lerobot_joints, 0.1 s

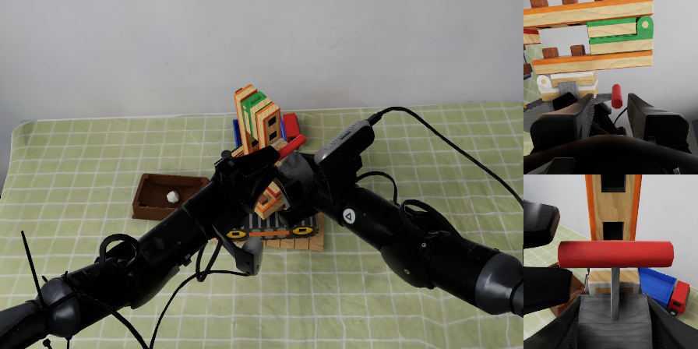R joints 39 83 -43 -2 -18 5, 332 -14 229, 70 63 -33, 67 -74 1, 41. L joints -37 79 -34 11 -42 86, 306 13 277, 70 -72 -2, -5 -8 100, 35. Camera 13 -3 711, 54 5 -84, 1 -100 -5
{"right_j1.pos": 39.1, "right_j2.pos": 83.4, "right_j3.pos": -42.8, "right_j4.pos": -2.5, "right_j5.pos": -18.2, "right_j6.pos": 5.0, "right_grip.pos": 41, "left_j1.pos": -37.0, "left_j2.pos": 79.5, "left_j3.pos": -34.4, "left_j4.pos": 10.6, "left_j5.pos": -42.0, "left_j6.pos": 86.1, "left_grip.pos": 35}

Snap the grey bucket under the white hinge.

{"right_j1.pos": 38.8, "right_j2.pos": 83.5, "right_j3.pos": -42.8, "right_j4.pos": -2.0, "right_j5.pos": -18.2, "right_j6.pos": 4.8, "right_grip.pos": 34, "left_j1.pos": -36.5, "left_j2.pos": 78.7, "left_j3.pos": -33.7, "left_j4.pos": 11.3, "left_j5.pos": -42.0, "left_j6.pos": 85.7, "left_grip.pos": 34}
